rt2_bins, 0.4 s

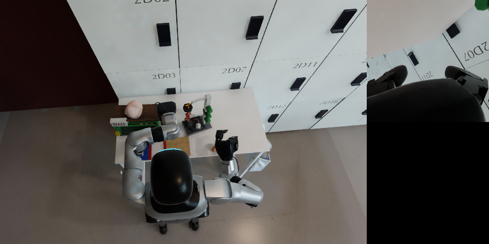R 275 -259 129, 76 -53 -39, 65 57 50, 56, tips -18 50 129, -19 116 126, -50 44 58. L 368 4 175, -1 -10 -99, 100 -7 0, 43, tips 11 57 124, 13 108 131, 46 41 54. Camera -126 -34 1085, 46 -1 -89, -7 -100 -2

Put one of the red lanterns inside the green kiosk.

0 128 128 128 128 128 128 87 128 128 128 128 128 128 128 128 128 128 129 128 127 127 129 124 128 128 128 128 128 128 128 128 128
